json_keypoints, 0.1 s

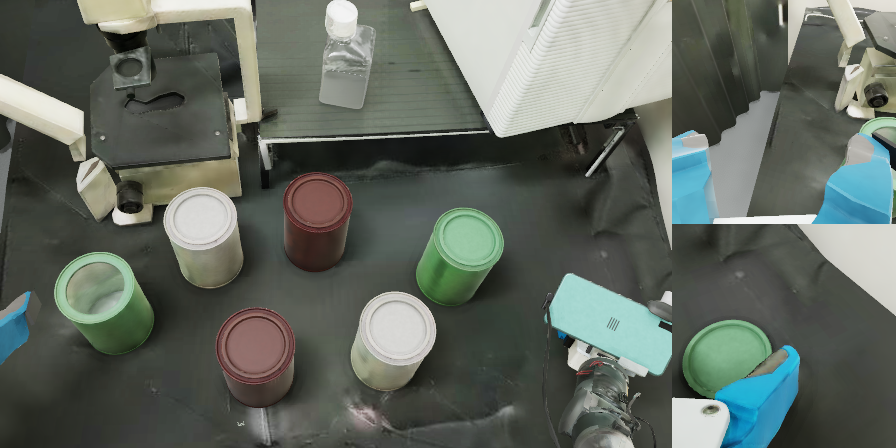R 280 -512 33, 62 -49 -62, -63 -78 -1, 93. L 326 345 192, 85 14 -51, 16 -99 0, 94. Camera 21 -6 923, 46 -13 -88, -15 -99 7
{"right": {"points": [205.5, -453.4, 106.9, 315.2, -467.8, 33.7, 244.4, -555.8, 32.1]}, "left": {"points": [224.2, 327.8, 253.2, 335.0, 288.4, 191.4, 316.4, 400.9, 191.6]}}

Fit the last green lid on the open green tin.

{"right": {"points": [211.6, -456.4, 99.7, 322.2, -470.1, 27.4, 251.6, -559.5, 26.2]}, "left": {"points": [224.2, 327.7, 253.3, 335.0, 288.4, 191.5, 316.5, 400.9, 191.7]}}
